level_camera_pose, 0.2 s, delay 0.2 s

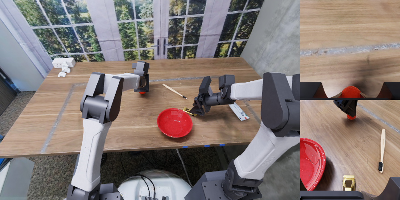R 223 579 488, -72 57 39, 47 0 88, 50. L -48 598 645, 1 67 74, 100 0 -1, 31. Camera 622, 0 73 69, 100 0 0
R556645372428557539547500588050 L488650411501567574600500499031

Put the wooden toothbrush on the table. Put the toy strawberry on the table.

R555652374430558541550500587050 L488650411501567574600500499029
